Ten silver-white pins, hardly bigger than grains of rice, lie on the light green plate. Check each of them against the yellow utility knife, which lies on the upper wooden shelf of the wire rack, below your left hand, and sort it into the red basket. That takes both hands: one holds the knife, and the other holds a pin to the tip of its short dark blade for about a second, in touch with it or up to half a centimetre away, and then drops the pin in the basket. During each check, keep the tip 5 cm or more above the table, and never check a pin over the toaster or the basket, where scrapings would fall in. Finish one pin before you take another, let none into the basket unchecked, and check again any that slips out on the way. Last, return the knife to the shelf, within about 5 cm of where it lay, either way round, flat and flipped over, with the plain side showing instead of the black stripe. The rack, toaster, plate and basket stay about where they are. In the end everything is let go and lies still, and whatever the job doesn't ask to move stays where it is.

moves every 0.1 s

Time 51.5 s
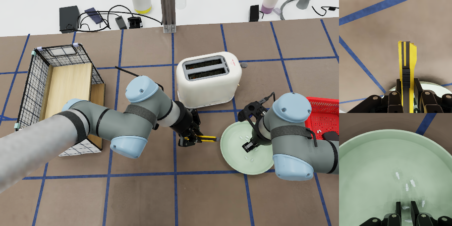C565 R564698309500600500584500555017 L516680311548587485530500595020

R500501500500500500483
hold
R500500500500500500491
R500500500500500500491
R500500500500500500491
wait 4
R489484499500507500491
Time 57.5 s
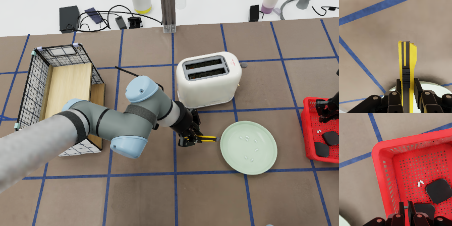C565 R618673323500600500595500469009 L516680311548587485530500595020

R535501492500504500491
R518500496
R509500498
R504500499
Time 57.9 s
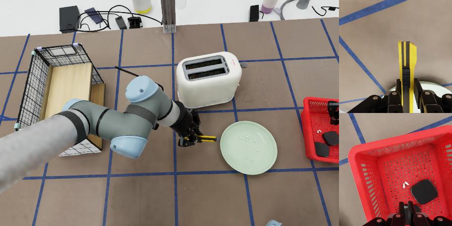C565 R625674321500600500594500467009 L516680311548587485530500595020

R502500500
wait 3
R501505500
R500511500
R500517500
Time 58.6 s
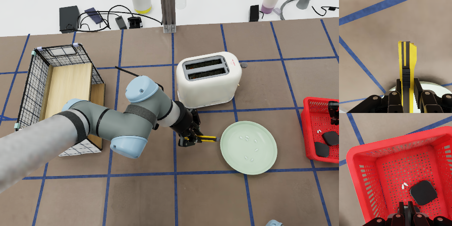C565 R625674322500600500594500466009 L516680311548587485530500595020

R499522499
R500524499
R499525499
R499526499
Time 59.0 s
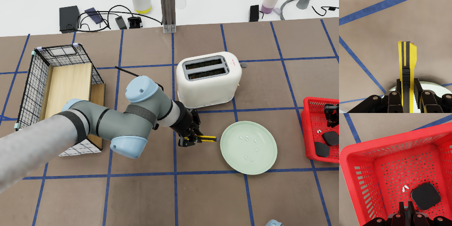C565 R625680322500600500594500466009 L516680311548587485530500595020

R499526499
R499520499
R499520499500500500514
R499520499
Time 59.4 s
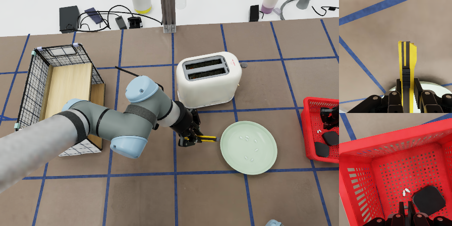C565 R625685322500600500594500466009 L516680311548587485530500595020

R494496497500492500500
R488472495500484500500
R482450493500476500495
R478433492500471500488
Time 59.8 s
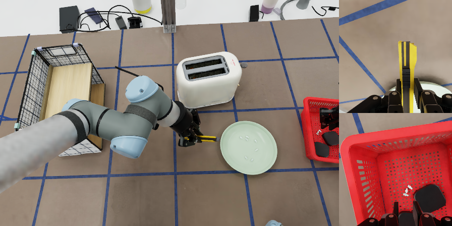C565 R623681321500600500597500477023 L516680311548587485530500595020

R482445494500477500488
R487460495500483500488
R492477497500490500500
R495488498500495500500
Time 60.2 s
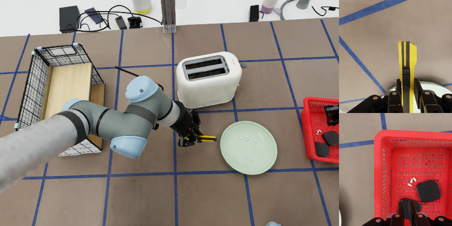C565 R620670319500600500600500492011 L516680311548587485530500595020

R497494499
R498497499
R499498499
hold
R490502500500498500500
R465512499500491500500
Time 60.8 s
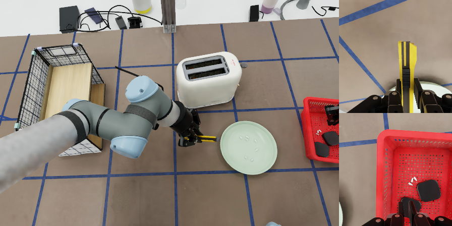C565 R619669319500600500600500494011 L516680311548587485530500595020

R429525494500482500500
R393538484500473500500
R406533484500476500500
R388539471500471500500
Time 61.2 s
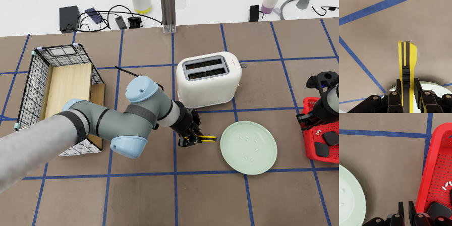C565 R602675318500600500600500509011 L516680311548587485530500595020

R380542456500467500500
R403534461500473500500
R402535450500471500500
R413532447500473500500
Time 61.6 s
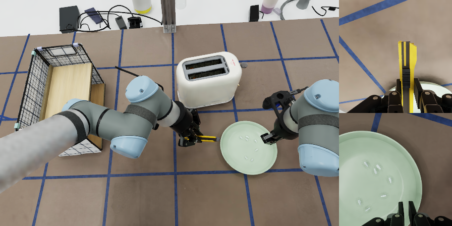C565 R576684309500600500594500533011 L516680311548587485530500595020

R428527452500477500500
R450519464500484500500
R470511476500490500500
R484506487500495500500
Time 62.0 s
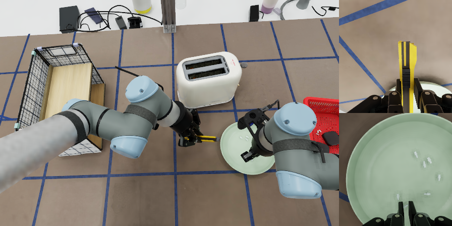C565 R559690299500600500587500549011 L516680311548587485530500595020

R492503493
R496501496
R498501498
hold
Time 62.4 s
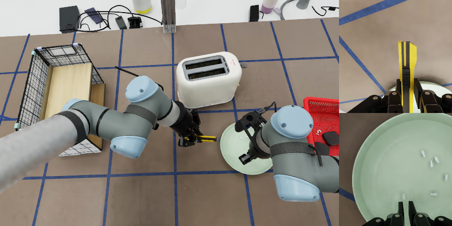C565 R558691298500600500586500551011 L516680311548587485530500595020

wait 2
R498505502
R496509506
R494514509
R494513509
R495513508
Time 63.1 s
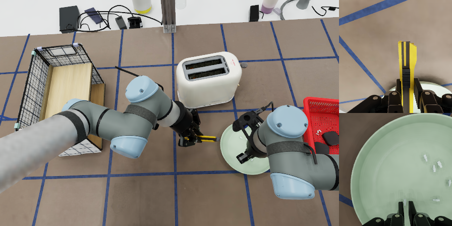C565 R557694299500600500586500551011 L516680311548587485530500595020

R497513505
R498511503
R499510502
R500508500
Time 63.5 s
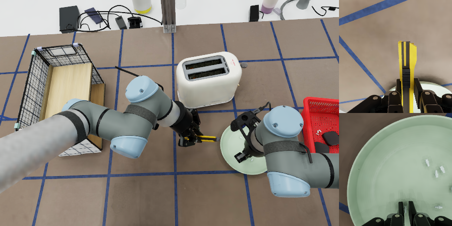C565 R556696300500600500586500551011 L516680311548587485530500595020

R500507500
R500504500
R500503500
R500502500500500500489
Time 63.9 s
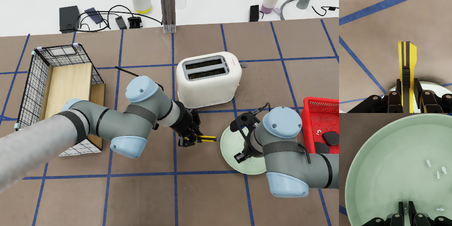C565 R556697300500600500586500551011 L516680311548587485530500595020

R500501500500500500489
R500501499500500500489
hold
hold
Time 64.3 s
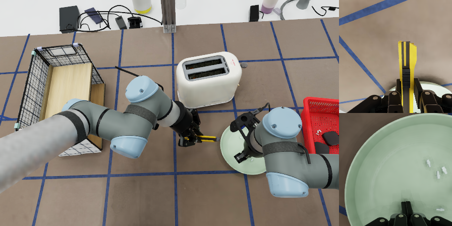C565 R556698300500600500586500551003 L516680311548587485530500595020

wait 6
R493484503500506500497
R485468506500513500497
R474454511500519500497
R466445515500523500497
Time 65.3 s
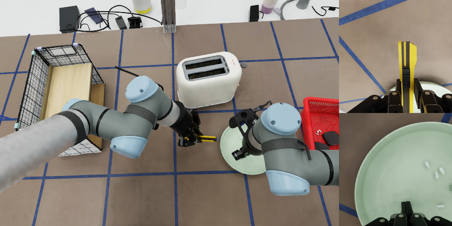C565 R553692301500600500590500543003 L516680311548587485530500595020

R460441517500525500497
R457440518500526500497
R455439518500526500497
R454439518500526500497
